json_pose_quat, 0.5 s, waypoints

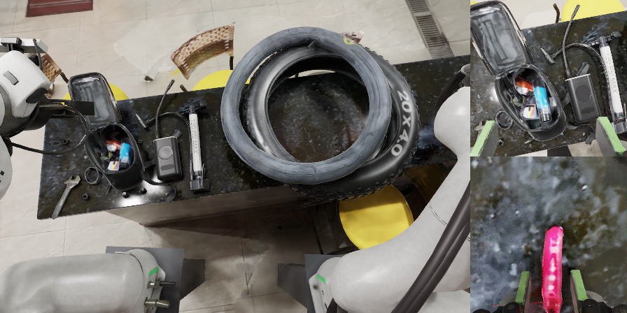R 496 -735 22, -2 2 -100, -28 -96 -1, 41. L 346 360 379, 46 -1 -89, 2 -100 2, 91. Camera 67 -5 907, 33 3 -94, 4 -100 -1
{"right": {"position": [0.496, -0.735, 0.022], "rotation": [0.009, -0.990, 0.141, 0.010], "gripper": 0.041}, "left": {"position": [0.346, 0.360, 0.379], "rotation": [0.008, 0.971, 0.013, 0.239], "gripper": 0.091}}

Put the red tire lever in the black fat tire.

{"right": {"position": [0.493, -0.736, 0.010], "rotation": [0.002, -0.990, 0.141, 0.003]}}
